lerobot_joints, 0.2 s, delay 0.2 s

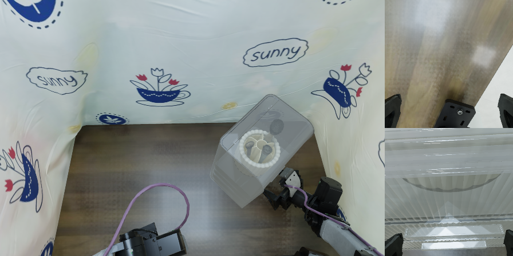R joints -18 73 13 14 -51 -39, 268 -260 90, 65 61 -46, 68 -73 -2, 89. L joints -73 67 52 -71 -1 -4, 56 133 151, 3 -7 -100, -93 -36 0, 89. Camera 60 40 938, 45 -3 -89, -3 -100 2
{"right_j1.pos": -17.8, "right_j2.pos": 73.3, "right_j3.pos": 12.5, "right_j4.pos": 14.0, "right_j5.pos": -51.0, "right_j6.pos": -38.9, "right_grip.pos": 99, "left_j1.pos": -72.9, "left_j2.pos": 66.8, "left_j3.pos": 52.3, "left_j4.pos": -71.3, "left_j5.pos": -0.6, "left_j6.pos": -4.2, "left_grip.pos": 99}

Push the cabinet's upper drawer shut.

{"right_j1.pos": -26.4, "right_j2.pos": 61.4, "right_j3.pos": 18.5, "right_j4.pos": -13.2, "right_j5.pos": -55.8, "right_j6.pos": -50.5, "right_grip.pos": 100, "left_j1.pos": -72.9, "left_j2.pos": 66.8, "left_j3.pos": 52.3, "left_j4.pos": -71.3, "left_j5.pos": -0.5, "left_j6.pos": -4.2, "left_grip.pos": 100}
